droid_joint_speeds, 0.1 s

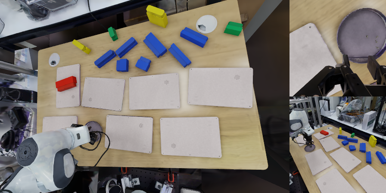R joints 23 -2 14 -157 19 161 46, 333 252 73, 2 14 -99, 45 88 13, 37. Camera 459 -199 700, 9 28 -95, 7 -96 -28

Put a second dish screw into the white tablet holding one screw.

[0.13, 0.24, 0.04, 0.23, -0.61, -0.23, 0.36, 0.58]
